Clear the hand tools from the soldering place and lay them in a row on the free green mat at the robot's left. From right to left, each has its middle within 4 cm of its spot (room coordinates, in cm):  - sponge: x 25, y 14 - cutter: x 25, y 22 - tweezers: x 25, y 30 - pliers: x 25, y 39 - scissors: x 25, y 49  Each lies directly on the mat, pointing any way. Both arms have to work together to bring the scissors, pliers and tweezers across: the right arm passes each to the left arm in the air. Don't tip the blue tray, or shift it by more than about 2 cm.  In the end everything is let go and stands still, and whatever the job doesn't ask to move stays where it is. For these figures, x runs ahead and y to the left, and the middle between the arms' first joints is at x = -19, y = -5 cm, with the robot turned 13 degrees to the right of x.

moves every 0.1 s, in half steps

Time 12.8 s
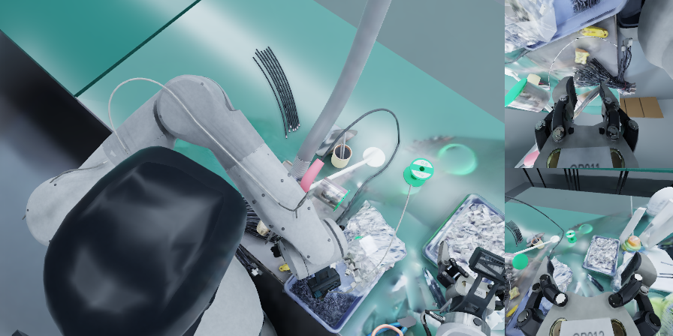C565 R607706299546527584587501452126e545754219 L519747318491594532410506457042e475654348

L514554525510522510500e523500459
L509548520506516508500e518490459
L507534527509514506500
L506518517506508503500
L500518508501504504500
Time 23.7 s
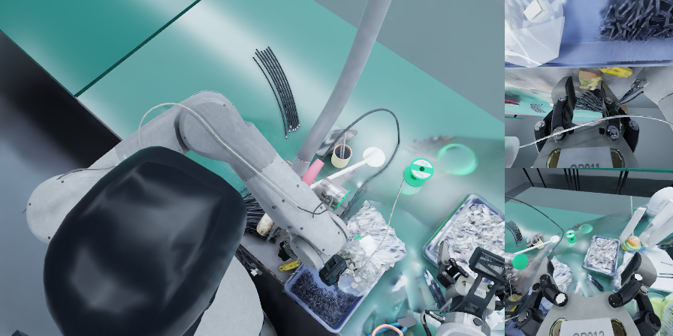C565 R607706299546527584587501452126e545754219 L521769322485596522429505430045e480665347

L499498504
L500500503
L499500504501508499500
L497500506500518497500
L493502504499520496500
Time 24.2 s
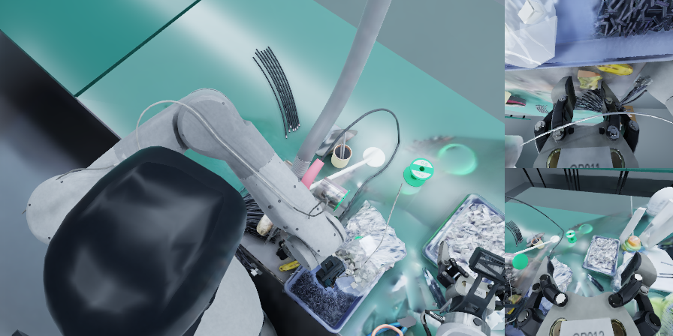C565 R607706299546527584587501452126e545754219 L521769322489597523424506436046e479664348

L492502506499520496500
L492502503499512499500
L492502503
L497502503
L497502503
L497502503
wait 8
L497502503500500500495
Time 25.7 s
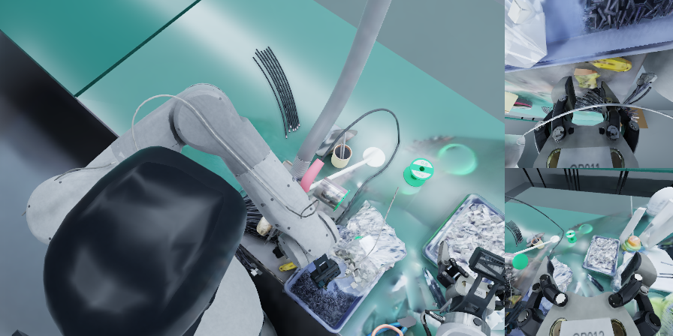C565 R607706299546527584587501452126e545754219 L520769322492597522419507441045e478662349

L497502503500500500495
L499502501503500500492
L500502503503500500492
L500502503500500500492
L500502503500500500492
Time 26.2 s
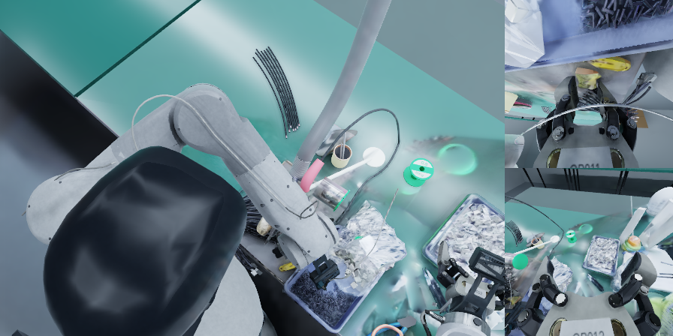C565 R607706299546527584587501452126e545754219 L519769322492597523419507441034e478662349

L500502503500500500492
L500502503500500500492
L501502501500500500495
L501502501500500500495
L500502503500500500506
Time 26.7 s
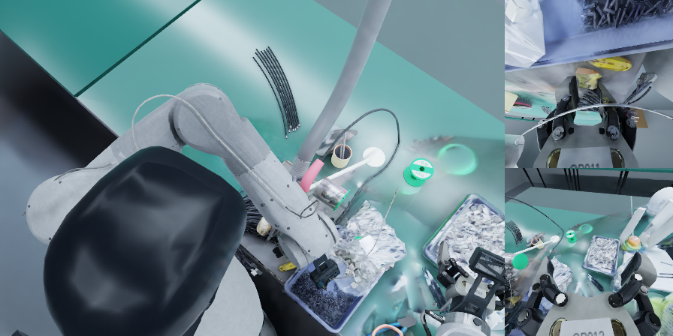C565 R607706299546527584587501452126e545754219 L520769322492597523419507441033e478662349

hold
hold
hold
L504456487
L508412474
L515390462493496490500
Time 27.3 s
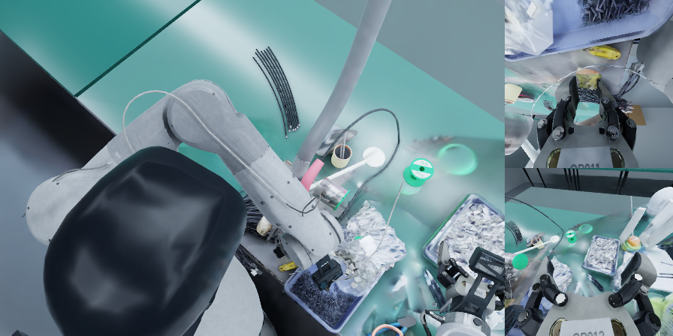C565 R607706299546527584587501452126e545754219 L520759319491597522420506440033e475657349

L512392459488490486500
L501404465483484483500
L495414468478478479500
L476430485477476481500
L462440496477478483500
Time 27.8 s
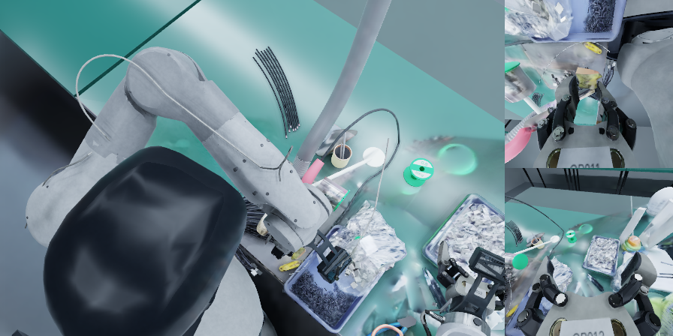C565 R607706299546527584587501452126e545754219 L517738313503600505434506425033e461647358

L449460512479482488500e413480555
L448472519481484490500e412490554
L442482528484484493500
L444486526484486493500
L444490529486486495500
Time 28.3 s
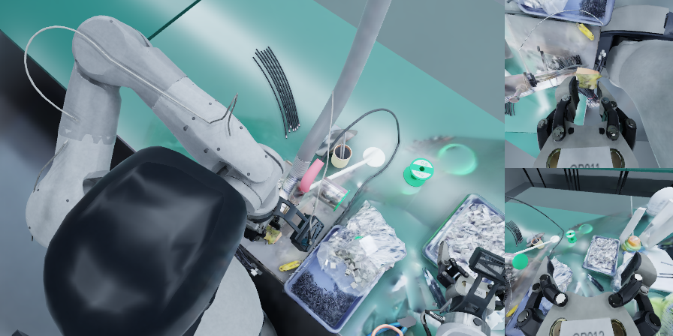C565 R607706299546527584587501452126e545754219 L504733318512599490446498416033e439647371

L447490532486484495500
L450494537487486496500e407534535
L452498540490488499500e413538529
L457504542493488502500
L462508547496490501500
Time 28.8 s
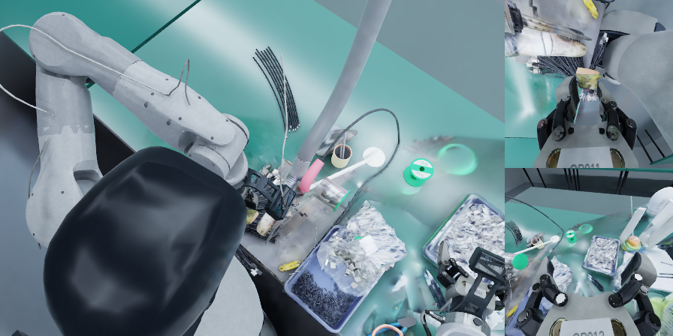C565 R607706299546527584587501452126e545754219 L492732329515597483456491411033e418653378

L467514551500492503500
L472518554501492504500
L478522554504494507500
L482524555506494508500
L487526557506496508500
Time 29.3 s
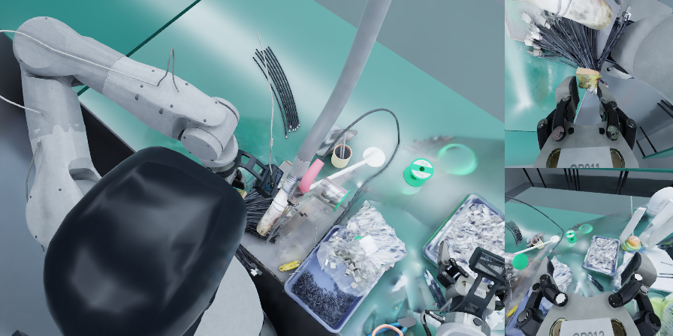C565 R607706299546527584587501452126e545754219 L486738343510599487461492408033e409658379

L488526558507496510500
L488526558507496510500
L489526557507498510500
L489528557507498510500
L489528557509498508500
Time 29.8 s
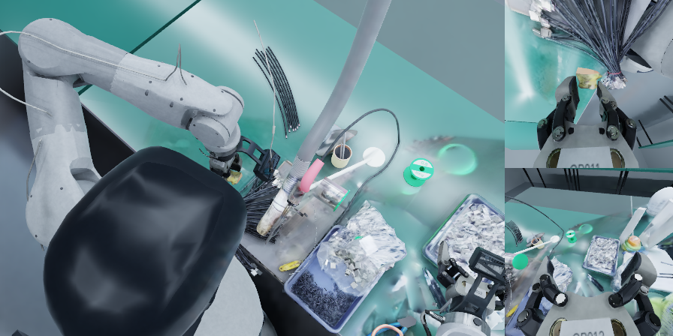C565 R607706299546527584587501452126e545754219 L483745358502600495463496407033e410659380

L488526555509496511500
L488526555509496511500e516490498
L489526557509498508500e517488497
L488526561510498510500
L490526560510498510500
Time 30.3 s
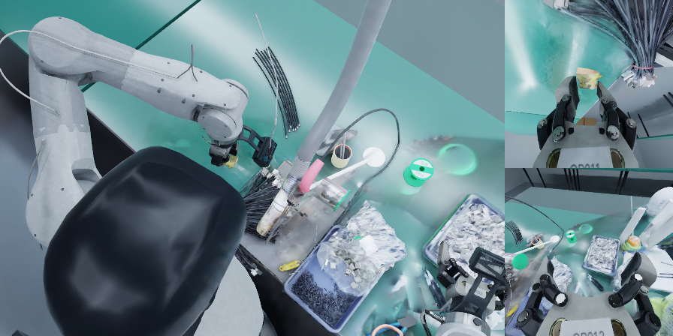C565 R607706299546527584587501452126e545754219 L480752372493600503465500406033e413659380

L489526557507498510500
L488526555507496510500
L488528558509496511500
L488528558509498511500e528494500
L489526554509498508500e528492497
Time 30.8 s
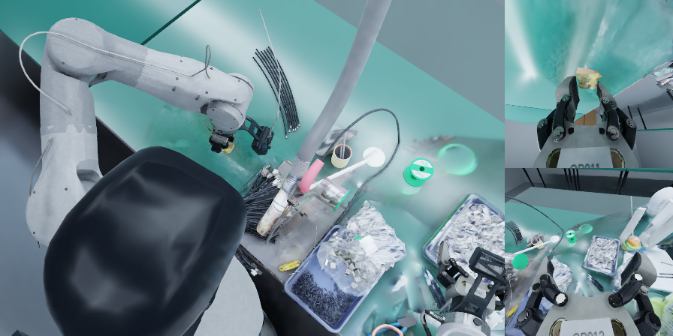C565 R607706299546527584587501452126e545754219 L477760387484598510467504406033e419660381

L493512535506498506500
L496516524504498504500
L497522523
L496524521503500503500
L497516517e518496498
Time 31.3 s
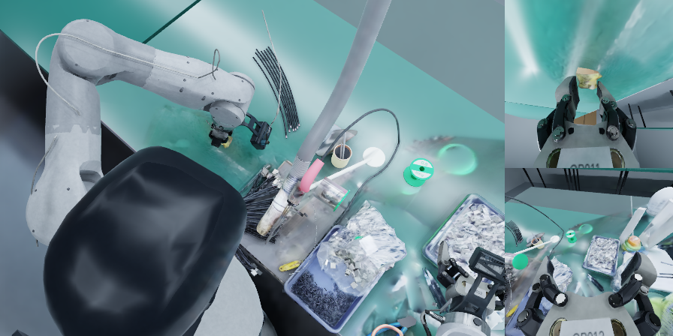C565 R607706299546527584587501452126e545754219 L475765393481597513468506406033e422661381

L500514508e517496497
L500512506
L501512501
L501512501501500501500
L500512503
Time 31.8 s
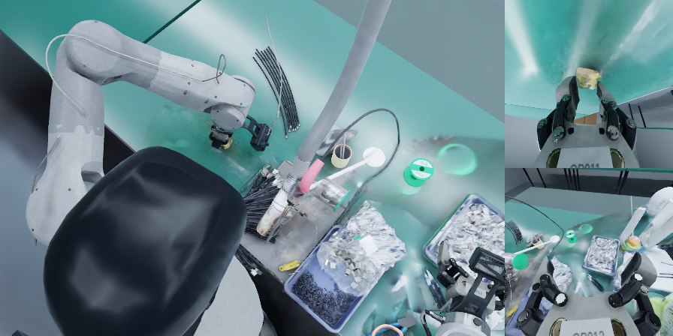C565 R607706299546527584587501452126e545754219 L475768394480597514468507406033e425661381

L500512503
L501510501
L501504501
hold
hold
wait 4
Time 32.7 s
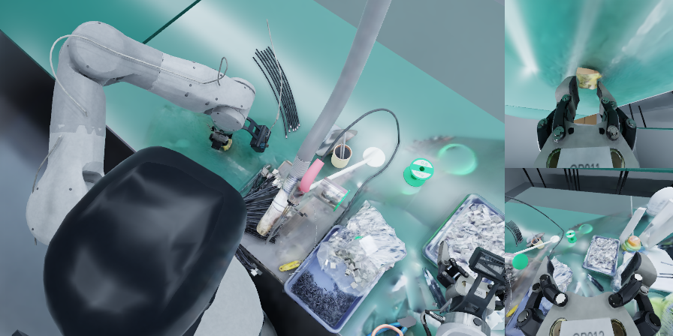C565 R607706299546527584587501452126e545754219 L475770394480597514468507406033e425662381

L503500500500500500514
L503500500500500500512
L501500499500500500507
hold
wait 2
L503458483496502499500
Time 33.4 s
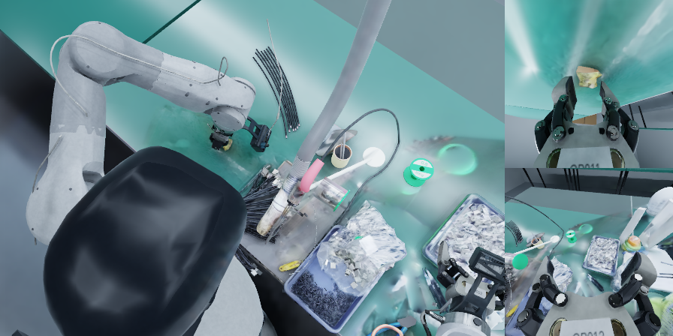C565 R607706299546527584587501452126e545754219 L475768393480597513467506406044e425661381

L505416469494502497500
L515422462496504490500
L515454450494506492500
L508470443493506493500
L509468445491506492500
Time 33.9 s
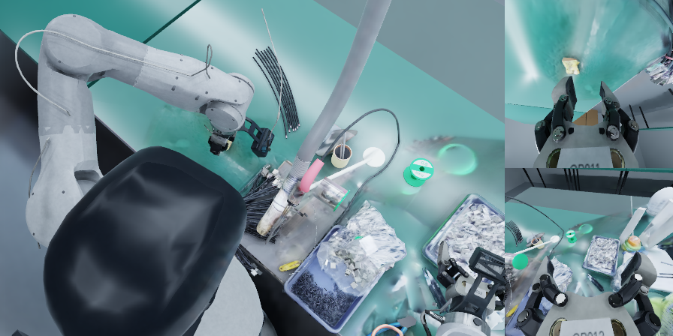C565 R607706299546527584587501452126e545754219 L477755381485599508464502407044e419655379

L509468445491506492500
L511470446493506493500
L511470446493506493500e491478489
L511470446491506492500e490476487
L509470448493506493500
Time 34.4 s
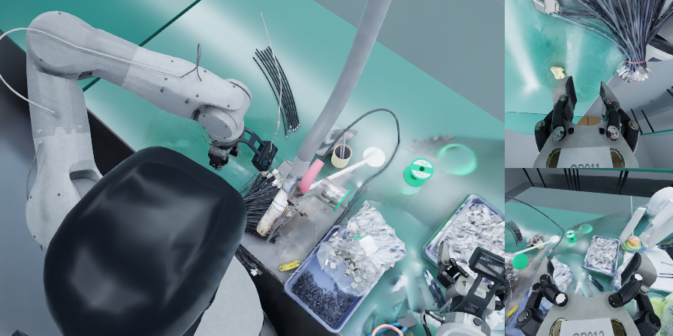C565 R607706299546527584587501452126e545754219 L480747367492600500459497409044e415651377

L506472448493506493500
L509470445494506492500
L509470445491506492500
L511468446491508492500
L511470446493506493500
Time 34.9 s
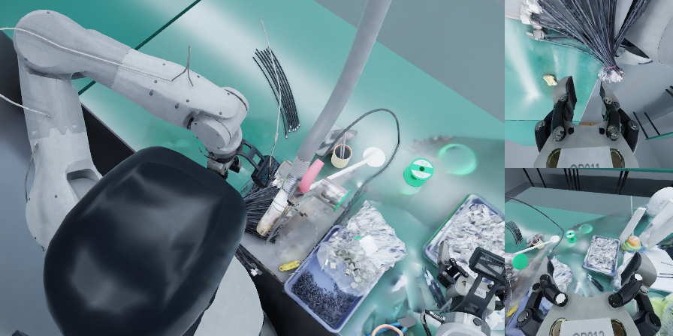C565 R607706299546527584587501452126e545754219 L482740352498600493454493411044e413648375

L512470445494506492500
L512472445494506492500
L515474445493504490500
L518476445494502492500
L520480445496498490500
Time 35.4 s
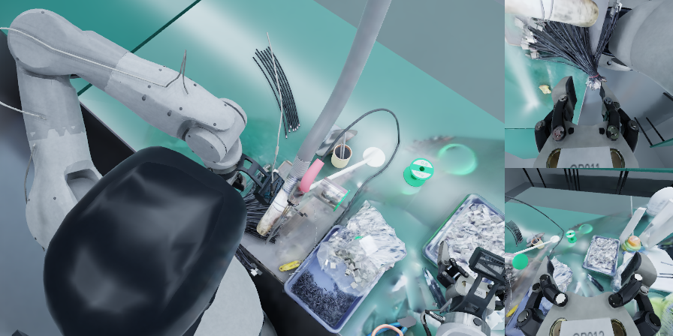C565 R607706299546527584587501452126e545754219 L485734338505599487452491413044e415645373

L526482444497498489500
L529488447498494490500
L533492449501492490500
L537498450501488490500
L540504453503486489500e549500498
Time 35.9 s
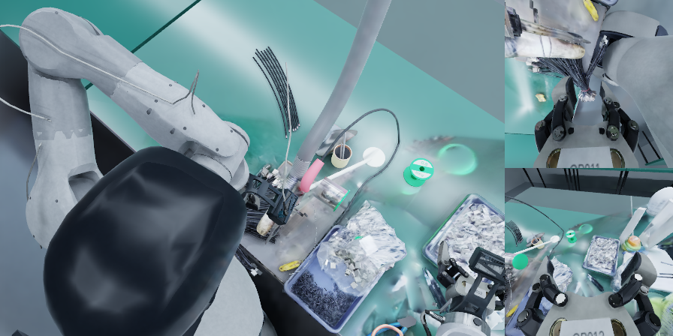C565 R607706299546527584587501452126e545754219 L494732324516598487460495409044e423642371

L542510457504482490500e557504499
L543514456504482490500
L546516461504480490500
L548518463504478490500
L546522464506476489500
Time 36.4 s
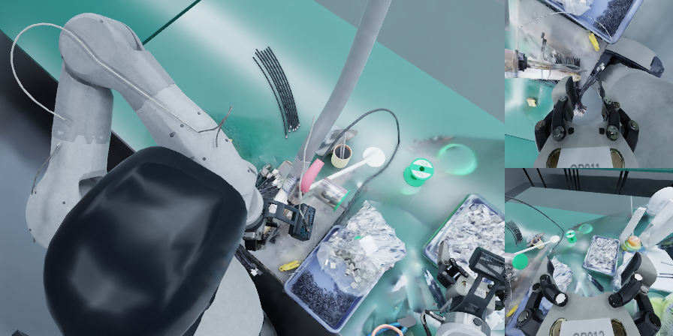C565 R607706299546527584587501452126e545754219 L507736315528596496480502402044e440642368

L545526463506476489500
L536536466505474486500
L528544469505472483500
L512556473504470484500
L505562474501470484500
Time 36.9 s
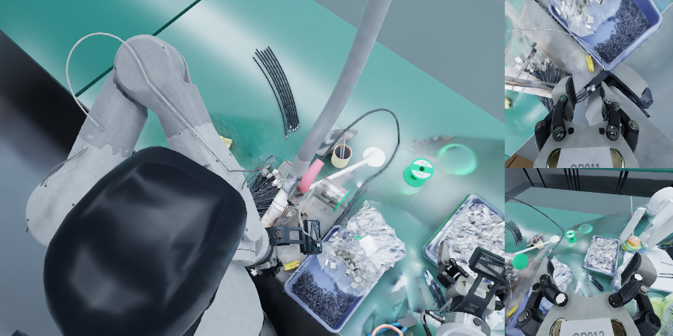C565 R607706299546527584587501452126e545754219 L515745307540591508505506400044e457649364

L503560494507474484500
L500554500507478487500e556504445
L497546500506484491500e546510458
L499524501504492496500
L499518501503494497500
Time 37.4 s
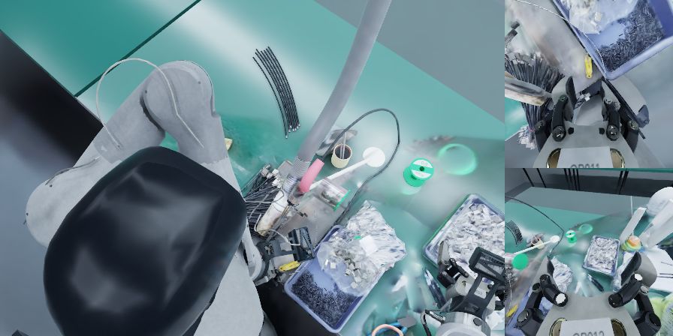C565 R607706299546527584587501452126e545754219 L515756305547586519523508403044e470650352

L500520503501494496500e518486464
L497522500500494497500e516476455
L500514508503496497500
L501514504503496497500
L501514504e512484459
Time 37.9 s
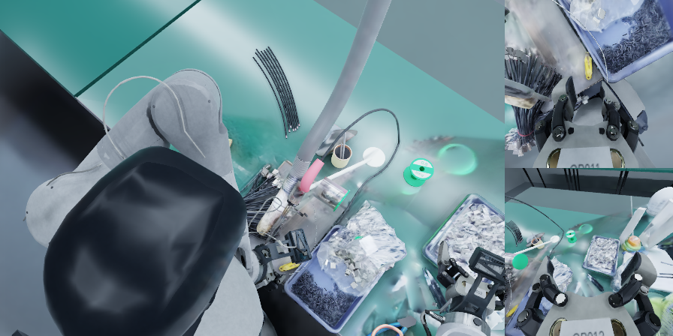C565 R607706299546527584587501452126e545754219 L515761305548585520528507404044e473649345

L499516501501496499500e511480455
L502510510503496497500
L501506504
L501502504
hold
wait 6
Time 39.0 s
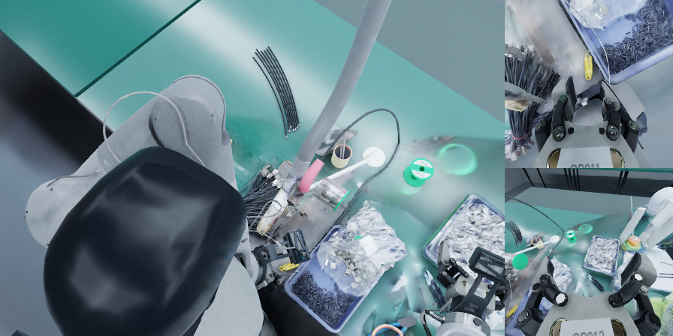C565 R607706299546527584587501452126e545754219 L515762305549584522530507405044e475647340

L506510503501500499480
L510520507501500499480
L509522506500500500487
L504512504
L503510503
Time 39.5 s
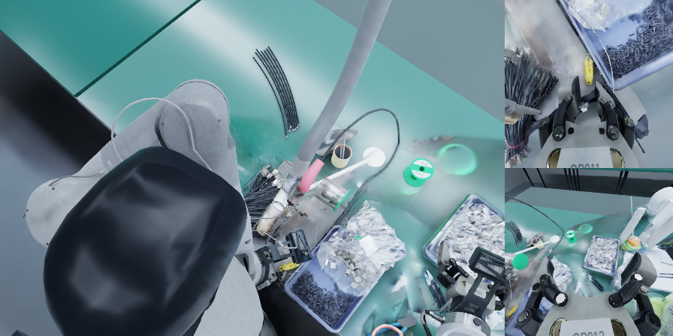C565 R607706299546527584587501452126e545754219 L517766306550584522530507405024e477649340

L506512503
L504514504
L504512504
L504512504
L504510501
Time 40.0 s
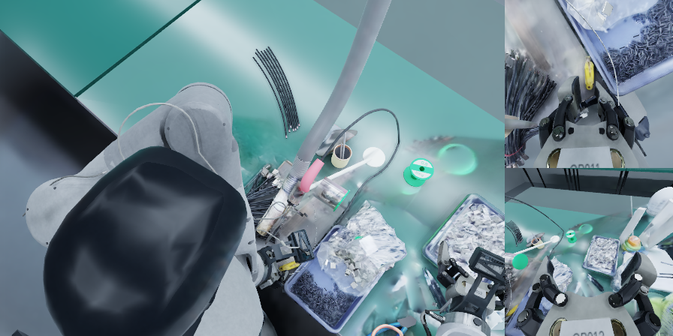C565 R607706299546527584587501452126e545754219 L518769307550584522530507405024e478651340

L501506501
hold
hold
hold
L499500499501500501494
L499500499501500501494
